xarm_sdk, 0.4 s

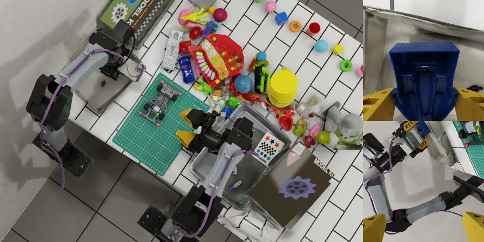R 311 -53 181, -13 96 -25, -56 -28 -78, 76. L 354 245 53, 1 -5 -100, -99 -14 0, 55. Camera 213 -105 1422, 8 5 -100, 60 -80 1
right.set_servo_cartesian([311.3, -52.9, 181.0, -107.6, 35.0, -2.6])
right.set_gripper_position(692)
left.set_servo_cartesian([353.6, 245.4, 53.3, -179.9, -2.7, -82.1])
left.set_gripper_position(500)

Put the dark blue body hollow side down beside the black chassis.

right.set_gripper_position(686)
left.set_servo_cartesian([345.0, 223.8, 106.5, -172.2, -8.0, -82.8])
left.set_gripper_position(122)
